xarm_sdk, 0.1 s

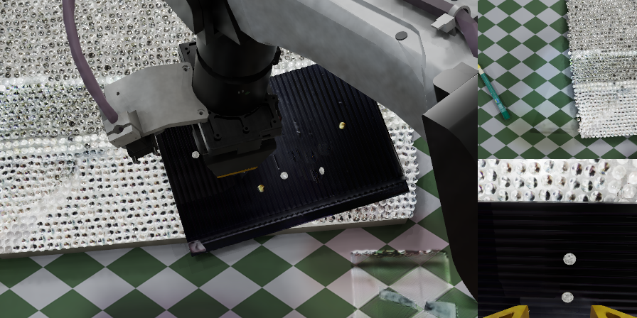R 293 32 63, -9 12 -99, 95 32 -5, 28. L 267 278 318, 46 2 -89, 2 -100 -1, 94. Camera 8 5 718, 38 1 -93, 0 -100 -1
right.set_servo_cartesian([293.4, 31.8, 62.8, -177.3, -8.3, 108.3])
right.set_gripper_position(257)
left.set_servo_cartesian([266.6, 278.5, 318.1, -179.5, -27.3, 1.1])
left.set_gripper_position(850)

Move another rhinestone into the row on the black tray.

right.set_servo_cartesian([282.8, -5.7, 88.9, -179.2, -9.1, 113.2])
right.set_gripper_position(183)
left.set_servo_cartesian([266.7, 278.5, 318.4, -179.5, -27.4, 1.1])
